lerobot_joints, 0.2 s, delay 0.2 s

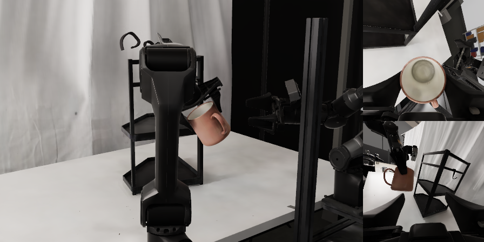R joints -2 50 -7 -64 -66 28, 201 -128 240, 64 77 2, 73 -62 29, 99. L joints -35 75 -65 -35 58 2, 217 30 246, 12 -64 -76, -43 -72 54, 83. Camera -683 754 520, 79 -57 -24, -59 -81 0
{"right_j1.pos": -1.7, "right_j2.pos": 49.9, "right_j3.pos": -6.8, "right_j4.pos": -63.8, "right_j5.pos": -65.9, "right_j6.pos": 28.3, "right_grip.pos": 99, "left_j1.pos": -34.6, "left_j2.pos": 74.9, "left_j3.pos": -65.3, "left_j4.pos": -34.9, "left_j5.pos": 57.6, "left_j6.pos": 2.1, "left_grip.pos": 83}

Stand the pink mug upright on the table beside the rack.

{"right_j1.pos": -10.0, "right_j2.pos": 45.1, "right_j3.pos": -8.4, "right_j4.pos": -66.2, "right_j5.pos": -63.2, "right_j6.pos": 33.7, "right_grip.pos": 100, "left_j1.pos": -32.9, "left_j2.pos": 73.0, "left_j3.pos": -56.3, "left_j4.pos": -24.5, "left_j5.pos": 53.2, "left_j6.pos": 7.7, "left_grip.pos": 66}
